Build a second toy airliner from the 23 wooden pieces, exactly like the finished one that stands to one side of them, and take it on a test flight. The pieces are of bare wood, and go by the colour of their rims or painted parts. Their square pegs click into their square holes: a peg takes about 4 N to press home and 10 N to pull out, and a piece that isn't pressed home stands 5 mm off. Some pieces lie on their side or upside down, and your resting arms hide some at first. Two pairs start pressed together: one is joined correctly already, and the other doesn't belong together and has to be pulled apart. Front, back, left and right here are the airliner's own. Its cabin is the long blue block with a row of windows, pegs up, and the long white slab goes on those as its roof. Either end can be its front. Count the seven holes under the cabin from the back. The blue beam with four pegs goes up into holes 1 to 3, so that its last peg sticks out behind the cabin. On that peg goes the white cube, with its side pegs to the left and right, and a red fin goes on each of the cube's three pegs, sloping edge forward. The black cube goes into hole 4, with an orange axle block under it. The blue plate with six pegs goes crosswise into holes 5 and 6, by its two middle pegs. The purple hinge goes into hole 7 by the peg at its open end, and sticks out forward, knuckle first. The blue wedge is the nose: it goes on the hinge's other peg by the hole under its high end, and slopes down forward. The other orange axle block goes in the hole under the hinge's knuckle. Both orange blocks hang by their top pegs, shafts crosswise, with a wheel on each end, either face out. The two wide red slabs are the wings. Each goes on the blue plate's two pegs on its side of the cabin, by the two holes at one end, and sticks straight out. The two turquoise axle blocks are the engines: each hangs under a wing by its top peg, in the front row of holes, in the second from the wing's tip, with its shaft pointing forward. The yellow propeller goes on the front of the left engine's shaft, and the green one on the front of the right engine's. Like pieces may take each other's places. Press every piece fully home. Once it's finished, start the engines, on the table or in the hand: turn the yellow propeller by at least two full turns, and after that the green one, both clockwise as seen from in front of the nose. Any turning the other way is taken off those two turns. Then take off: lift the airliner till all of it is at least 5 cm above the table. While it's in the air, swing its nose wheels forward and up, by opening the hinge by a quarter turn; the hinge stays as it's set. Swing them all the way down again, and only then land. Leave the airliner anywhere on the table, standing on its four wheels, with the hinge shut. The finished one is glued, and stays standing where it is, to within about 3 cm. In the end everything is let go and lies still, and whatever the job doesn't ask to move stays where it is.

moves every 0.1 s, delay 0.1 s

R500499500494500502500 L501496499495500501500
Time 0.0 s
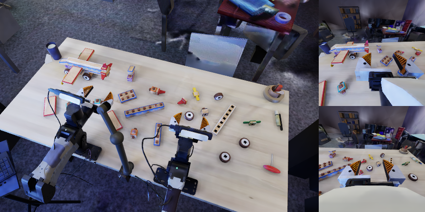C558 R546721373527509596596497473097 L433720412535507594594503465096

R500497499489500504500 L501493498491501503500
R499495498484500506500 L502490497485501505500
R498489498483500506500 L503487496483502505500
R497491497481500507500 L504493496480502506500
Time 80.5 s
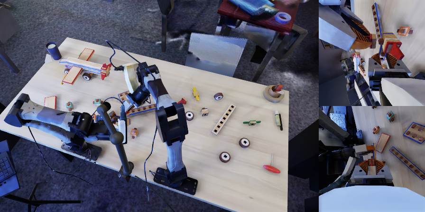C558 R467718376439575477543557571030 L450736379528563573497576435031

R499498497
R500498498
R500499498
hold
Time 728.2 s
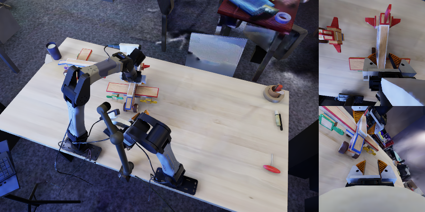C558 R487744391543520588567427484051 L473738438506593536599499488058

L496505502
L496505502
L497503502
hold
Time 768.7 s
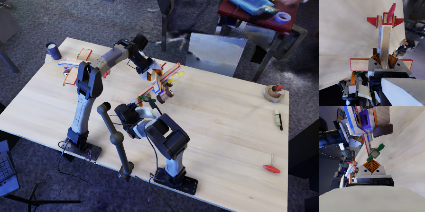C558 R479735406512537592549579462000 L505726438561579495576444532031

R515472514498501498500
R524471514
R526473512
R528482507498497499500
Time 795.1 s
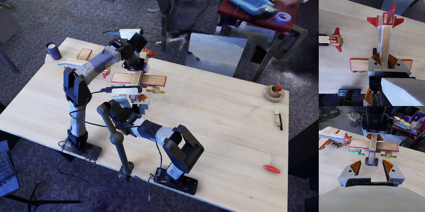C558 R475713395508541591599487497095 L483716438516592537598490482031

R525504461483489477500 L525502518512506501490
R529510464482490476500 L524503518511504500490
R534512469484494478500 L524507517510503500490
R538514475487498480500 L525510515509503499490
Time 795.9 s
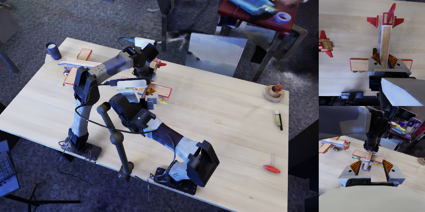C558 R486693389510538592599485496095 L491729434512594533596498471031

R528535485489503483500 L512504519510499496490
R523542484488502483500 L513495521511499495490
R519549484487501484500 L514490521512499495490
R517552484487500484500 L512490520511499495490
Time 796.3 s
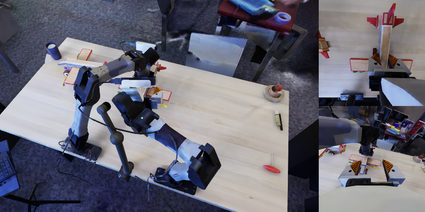C558 R492691389516535592598485489095 L491733434511594532596498471031

R517550485488500485500 L510491518510499496490
R516546485488500486500 L509491517510498496490
R515545485489500486500 L509490517510498496490
R514544485488499486500 L509490516509499496490
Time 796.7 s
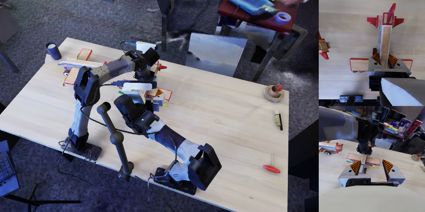C558 R494695390519535592598485486095 L492734435512593534596498471031

R512543484487498486500 L508489514507499496490
R511540485487498485500 L507490511506499497490
R510539484487497485500 L505492507504500497490
R510540484486497485500 L503493504502500498490
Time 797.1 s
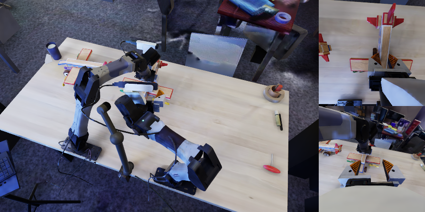C558 R495695390520534592598486484095 L493733438513591539596498472031

R510541484486497485500 L503495502
R509538485486497485500 L501495500
R508530487488497487500 L501496500
R507521489490498490500 L501496500
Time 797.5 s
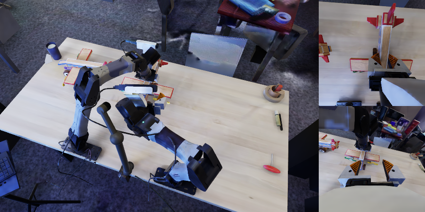C558 R497701388522537590597480484095 L494732439514590540596498472031

R504515491492498492500 L501496500
R502512493494498494500 L501496500
R501508495495498496500 L501496500
R501506497497499498500 L501496500
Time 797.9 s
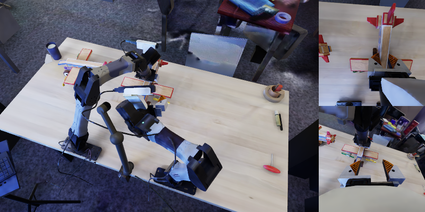C558 R498704386523540588595473487095 L494732439514590540596498472031

R500503499 L500497500
hold
hold
hold
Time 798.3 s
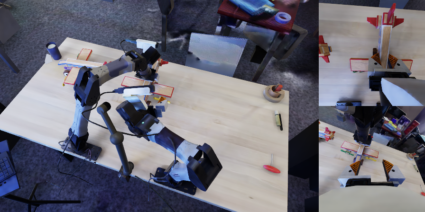C558 R498705386523542588595471488095 L494731439514590541596498472031

hold
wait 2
L500506496499501500490
L499512492497501501490
L498511493497501501490
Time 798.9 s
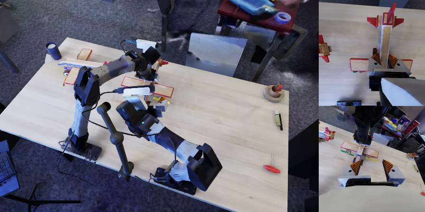C558 R498706386523542588595471488095 L494731439514590540596497472031

L497516491496501502490
L496518490496501503490
L495520489495501503490
L496518490496501503490
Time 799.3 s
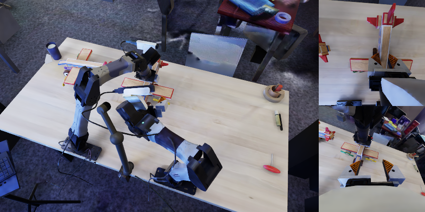C558 R498705386523542588595471488095 L494733438514591538596497471031

L497517490496501503490
L497517490496501503490
L497520489496501503490
L496522488495501503490
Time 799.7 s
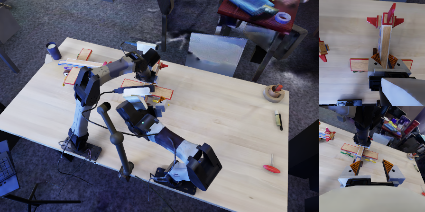C558 R498705386523542588595472488095 L494734437514592537596497471031

L496521488495501503490
L498517491496501503490
L499514493497501502490
L498513493497501502490
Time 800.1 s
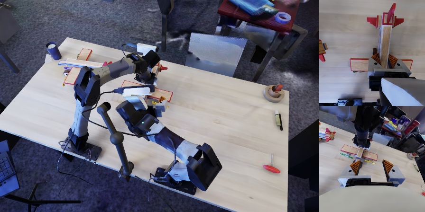C558 R498705386523542588595472488095 L493737435513593535596498471031

L498514493497501502490
L498513493498500502490
L498512494498500502490
L499508496
L500504499
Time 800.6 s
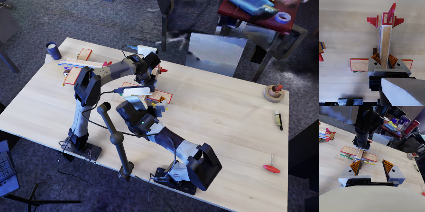C558 R498705386523542588595472488095 L493739433512594533595498470031

L499503501
L499503500
L499503500
L498503500
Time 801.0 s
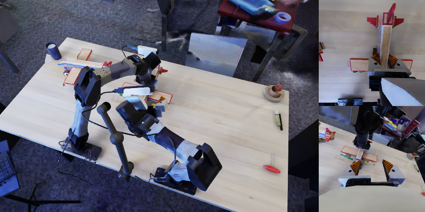C558 R498705386523542588595472488095 L493739433512594533595498470031

L499502500
L499502500
L499502500500500501521
L499502500500500501521
L499502500500500501518
L496503498
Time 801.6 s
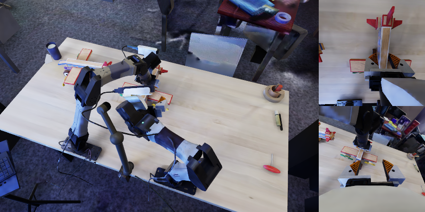C558 R498705386523542588595472488095 L494739434514593534595497470050

L495504497498500503500
L495504497498500503500
L494494493498500503500
L494484490
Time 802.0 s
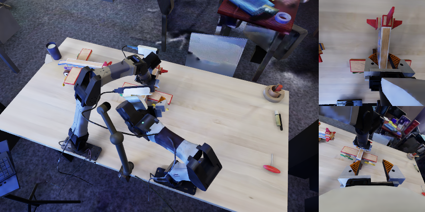C558 R498705386523542588595472488095 L494739434513593534595498470050

L493473487
L493464484
L491449482
L490438482
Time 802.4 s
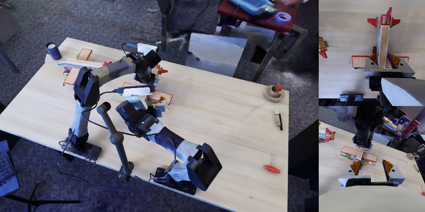C558 R498705386523542588595472488095 L493732431512594533595499470050

L491454485
L489476487
L488498488496500504500
L491506492496500504500
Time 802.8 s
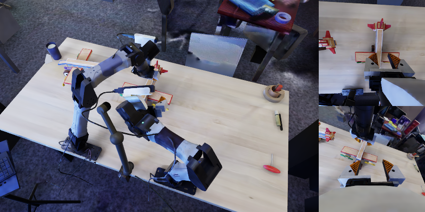C558 R498705386523542588595472488095 L492717429514593535595497470050

L495505495498500502500
L497504496
L498504497
L498503497
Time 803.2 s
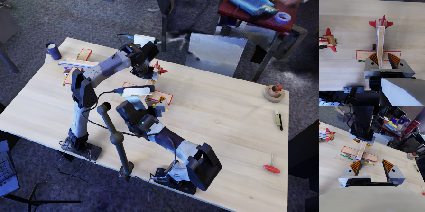C558 R498705386523542588595472488095 L491718428512593534595498470050

L499501498
hold
hold
hold
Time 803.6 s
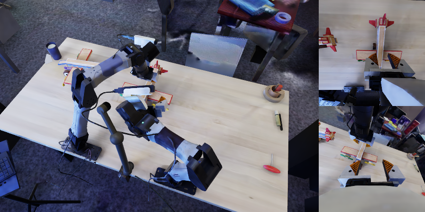C558 R498705386523542588595472488095 L491719428511594533595499470050

hold
hold
hold
hold
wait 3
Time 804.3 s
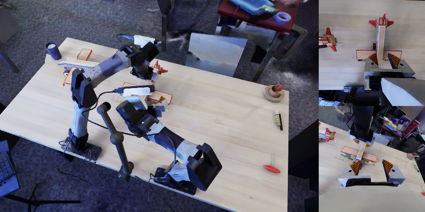C558 R498705386523542588595472488095 L491718428512594533595499470050

hold
hold
hold
hold
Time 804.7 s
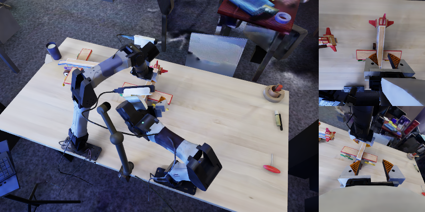C558 R498705386523542588595472488095 L491718428512594533595499470050

done
